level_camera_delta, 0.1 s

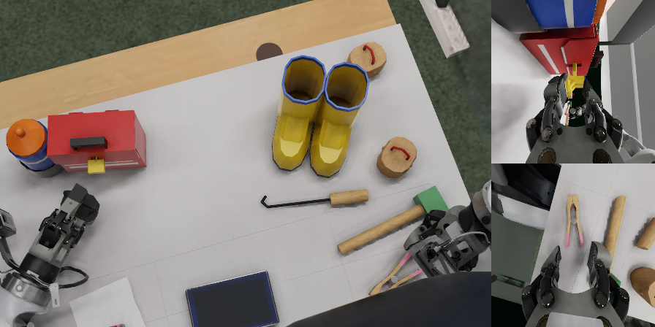R 287 1014 122, -47 82 -33, -57 0 82, 52. L -260 962 214, 43 2 90, 2 -100 1, 27. Camera 1048, 0 96 27, 100 0 0

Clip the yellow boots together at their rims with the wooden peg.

R492513491499499500501 L500500500500500500501
